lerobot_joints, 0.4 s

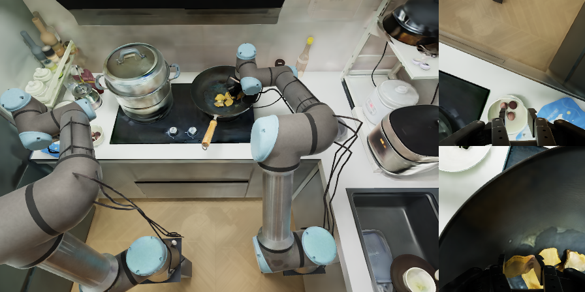R joints 94 -54 77 -120 -90 -11, 732 -96 119, 14 1 -99, -26 97 -3, 44. L joints 117 -77 99 -123 -96 7, 491 649 194, 21 0 -98, -33 94 -7, 34. Camera -97 48 1067, 50 -2 -87, -5 -100 0
{"right_j1.pos": 94.0, "right_j2.pos": -54.4, "right_j3.pos": 76.9, "right_j4.pos": -120.1, "right_j5.pos": -90.4, "right_j6.pos": -10.9, "right_grip.pos": 50, "left_j1.pos": 116.9, "left_j2.pos": -76.8, "left_j3.pos": 99.4, "left_j4.pos": -123.2, "left_j5.pos": -95.6, "left_j6.pos": 6.8, "left_grip.pos": 39}

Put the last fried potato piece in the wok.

{"right_j1.pos": 94.3, "right_j2.pos": -53.5, "right_j3.pos": 76.2, "right_j4.pos": -120.4, "right_j5.pos": -90.7, "right_j6.pos": -11.6, "right_grip.pos": 40, "left_j1.pos": 116.9, "left_j2.pos": -76.8, "left_j3.pos": 99.4, "left_j4.pos": -123.2, "left_j5.pos": -95.6, "left_j6.pos": 6.8, "left_grip.pos": 39}
